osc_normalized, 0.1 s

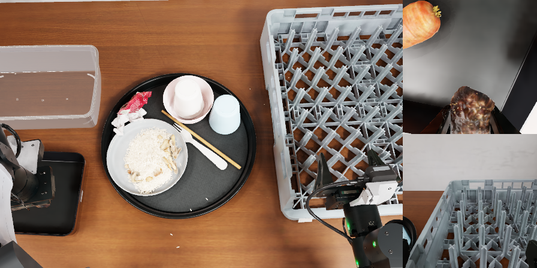R 245 -235 182, 100 7 -6, 7 -100 -3, 94. L 205 370 83, 2 2 -100, 18 -98 -1, 29. Camera 24 43 888, 36 -1 -93, -2 -100 0

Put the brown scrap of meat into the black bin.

[0.000, 0.000, 0.000, 0.000, 0.000, 0.000, -1.00, 0.003, 0.005, -0.036, 0.002, -0.009, -0.003, 0.46]
